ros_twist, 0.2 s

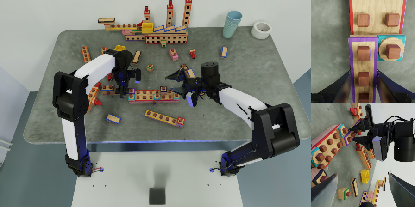R 330 -63 167, 27 90 -35, 21 30 93, 65. L 369 157 51, 0 3 -100, -100 -1 -1, 31. Camera -125 -9 823, 48 1 -88, -1 -100 -1

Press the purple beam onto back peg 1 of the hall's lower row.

right_twist: {linear: {x: 0.000, y: 0.000, z: 0.000}, angular: {x: 0.00, y: 0.00, z: 0.00}}
right_gripper: {position: 0.066}
left_twist: {linear: {x: -0.001, y: -0.002, z: -0.013}, angular: {x: 0.00, y: 0.01, z: 0.00}}
left_gripper: {position: 0.000}
